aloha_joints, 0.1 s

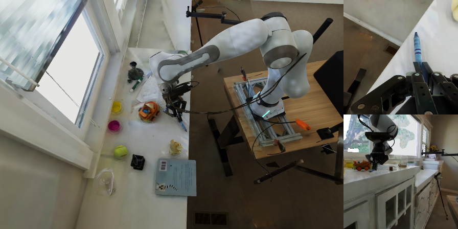R joints 7 24 -19 -102 46 95 44, 574 68 32, -20 68 -71, 96 30 1, 9. Camera 701 471 914, -9 -44 -89, -98 20 0
[0.115, 0.411, -0.327, -1.779, 0.806, 1.659, 0.774, 0.10]

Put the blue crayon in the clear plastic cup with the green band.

[0.116, 0.402, -0.328, -1.771, 0.784, 1.635, 0.798, 0.00]
